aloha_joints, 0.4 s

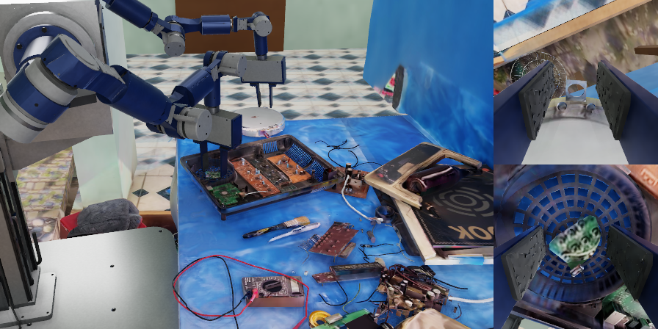R joints -48 126 53 -45 3 97 5, 337 85 30, 0 0 -100, 70 -71 0, 53. L joints -143 -78 113 -41 -21 84 -67, 608 507 35, 12 7 -99, 87 -48 7, 35. Camera 120 -1101 704, 22 85 -48, 97 -25 1
[-2.491, -1.358, 1.974, -0.718, -0.368, 1.462, -1.166, 0.40, -0.841, 2.199, 0.933, -0.781, 0.048, 1.701, 0.089, 0.62]

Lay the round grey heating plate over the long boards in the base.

[-2.481, -1.363, 1.978, -0.705, -0.361, 1.439, -1.164, 0.00, -0.841, 2.199, 0.933, -0.781, 0.047, 1.700, 0.089, 0.69]
